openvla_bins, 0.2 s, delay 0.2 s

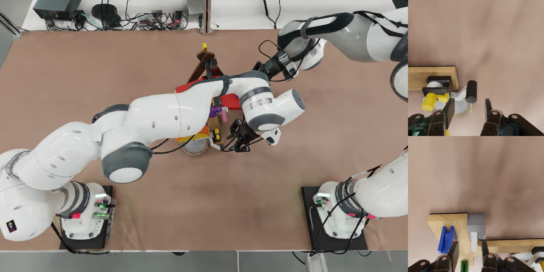R 223 -252 976, -62 40 67, 21 92 -34, 31. L 111 32 862, -47 39 79, 20 92 -33, 42. Camera 934, -1 -35 -94

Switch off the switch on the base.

135 122 116 128 128 129 209 128 128 128 128 128 128 128
